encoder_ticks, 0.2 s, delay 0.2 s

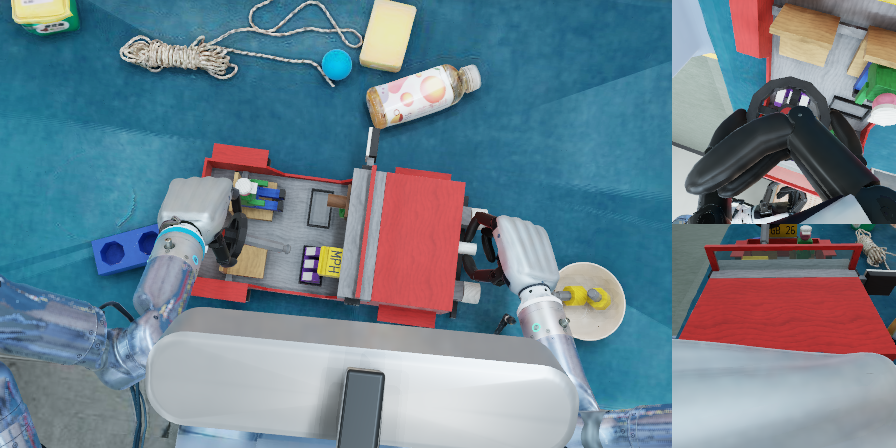R joints 52 -74 -6 -115 -35 72 -5, 376 -162 120, 2 86 -50, 100 -3 0, 16, tips -28 100 105, -50 114 131, -53 87 95, -55 85 65, -70 83 53. L joints -87 -58 -2 -127 -26 59 33, 349 163 160, -22 -56 -80, 95 7 -31, 68, tips 27 89 129, 45 142 141, 38 76 82, 48 74 63, 62 70 51. Camera 222 6 1112, 17 2 -99, 12 -99 0
2644,1201,1985,740,1646,2866,1990,16,-28,100,105,-50,114,131,-53,87,95,-55,85,65,-70,83,53,1060,1385,2024,602,1756,2724,2420,68,27,89,129,45,142,141,38,76,82,48,74,63,62,70,51

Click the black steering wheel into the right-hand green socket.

2644,1201,1985,740,1646,2866,1990,0,-28,100,106,-50,113,131,-53,87,95,-55,85,65,-70,83,53,1099,1268,2008,615,1829,2812,2350,22,27,89,129,45,141,141,38,76,82,48,74,63,62,70,51
